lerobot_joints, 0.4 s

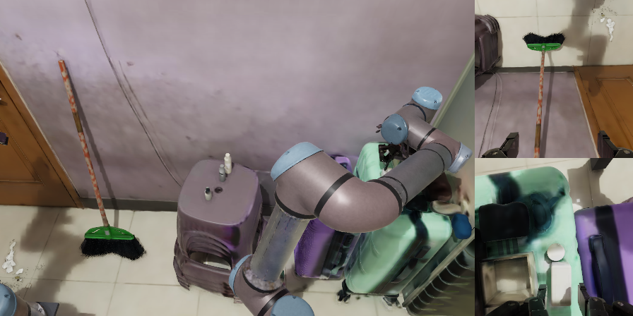R joints 43 -72 84 -102 -90 -38, 516 -758 731, 0 0 -100, 14 99 0, 38. L joints 71 -127 111 -103 -81 -14, 375 454 953, 52 -2 -85, 2 100 0, 88. Camera -296 -270 1717, 64 3 -77, 5 -100 0
{"right_j1.pos": 43.0, "right_j2.pos": -71.5, "right_j3.pos": 84.3, "right_j4.pos": -102.0, "right_j5.pos": -90.1, "right_j6.pos": -38.1, "right_grip.pos": 44, "left_j1.pos": 71.1, "left_j2.pos": -127.4, "left_j3.pos": 110.9, "left_j4.pos": -103.4, "left_j5.pos": -81.3, "left_j6.pos": -14.5, "left_grip.pos": 100}

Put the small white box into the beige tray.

{"right_j1.pos": 43.0, "right_j2.pos": -70.2, "right_j3.pos": 87.9, "right_j4.pos": -106.9, "right_j5.pos": -90.1, "right_j6.pos": -38.0, "right_grip.pos": 44, "left_j1.pos": 71.1, "left_j2.pos": -127.4, "left_j3.pos": 110.9, "left_j4.pos": -103.4, "left_j5.pos": -81.3, "left_j6.pos": -14.5, "left_grip.pos": 100}
